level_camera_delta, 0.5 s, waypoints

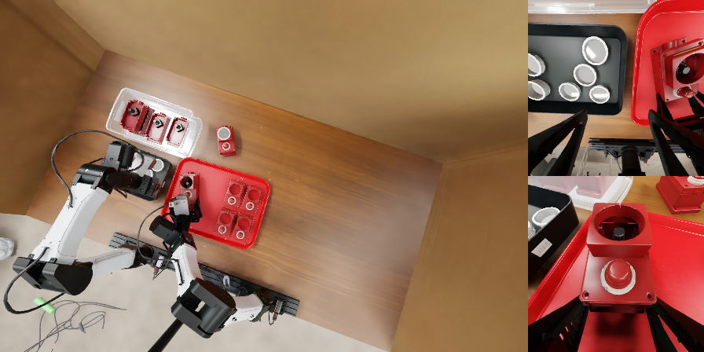R -313 920 -2, -2 68 74, 100 0 2, 67. L -439 817 62, 0 100 0, 95 0 -32, 81. Camera 944, 0 99 11, 100 0 0

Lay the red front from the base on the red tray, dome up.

R500500500500500500459 L613500526503464498501
